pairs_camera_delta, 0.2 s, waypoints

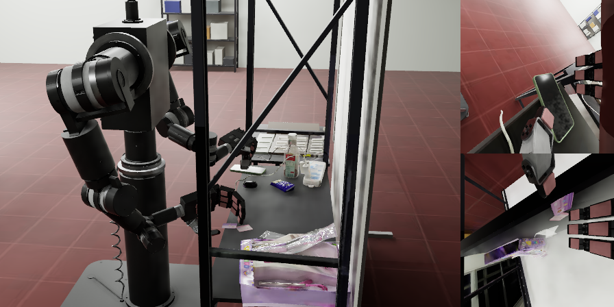R -20 274 1941, 60 60 54, 80 -48 -36, 77, tips -29 90 162, -7 169 193, -13 194 170, -11 213 141. L 58 42 2427, 78 51 35, 20 33 -92, 93, tips -28 -95 160, 10 -193 196, 2 -216 170, 2 -234 140. Camera 925, 0 -94 -34

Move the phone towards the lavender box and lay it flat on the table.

R: position x=+6 y=-5 z=+5 rotation rx=-0.1 ry=+0.2 rz=-0.4 grip=-10 thumb thumb_x=+1 thumb_y=+0 thumb_z=+0 index index_x=-9 index_y=-9 index_z=-8 middle middle_x=-9 middle_y=-10 middle_z=-8 ring ring_x=-9 ring_y=-10 ring_z=-7 | L: position x=+0 y=+0 z=+0 grip=-1 thumb thumb_x=+0 thumb_y=+0 thumb_z=-1 index index_x=+0 index_y=+0 index_z=+0 middle middle_x=+0 middle_y=+0 middle_z=+0 ring ring_x=+0 ring_y=+0 ring_z=+0
